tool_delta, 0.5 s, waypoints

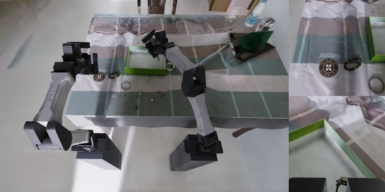R 43 778 764, -48 61 62, 67 -20 71, 1. L -285 652 522, 3 67 75, 100 -1 -3, 74. Camera 886, 0 87 49, 100 0 0

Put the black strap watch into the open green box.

R459517552502502496499 L500500500
